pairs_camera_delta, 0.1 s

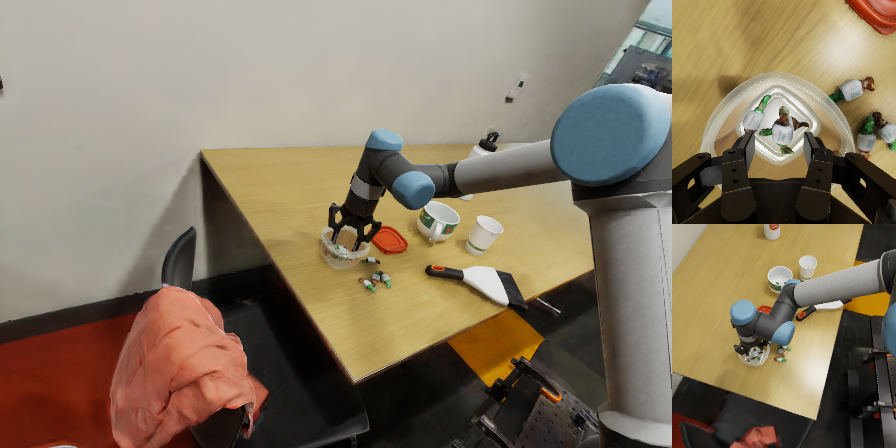R 25 44 1021, -29 78 55, 92 38 -6, 45. Camera 661, 29 -78 -56

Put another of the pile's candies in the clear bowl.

position x=+42 y=-48 z=-27 rotation rx=-3.5 ry=+9.6 rz=+6.9 grip=-14
